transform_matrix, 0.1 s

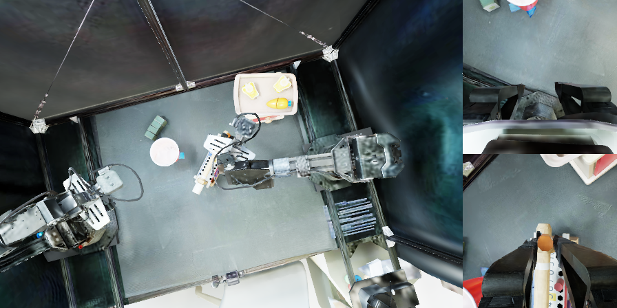R 171 -105 186, 57 -10 -82, -57 -77 -30, 12. L 74 279 253, 4 -9 -99, -92 -39 0, 39. Camera 41 -83 1002, 9 -3 -100, -25 -97 0
right matrix: 0.595 -0.567 0.570 0.171 -0.636 -0.765 -0.099 -0.105 0.492 -0.304 -0.816 0.186; gripper: 0.012
left matrix: 0.388 -0.921 0.043 0.074 -0.916 -0.390 -0.094 0.279 0.103 -0.003 -0.995 0.253; gripper: 0.039

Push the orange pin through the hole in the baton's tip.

right matrix: 0.596 -0.563 0.572 0.171 -0.637 -0.766 -0.089 -0.104 0.489 -0.311 -0.815 0.187; gripper: 0.000
left matrix: 0.388 -0.921 0.044 0.074 -0.916 -0.390 -0.094 0.279 0.104 -0.003 -0.995 0.253; gripper: 0.040
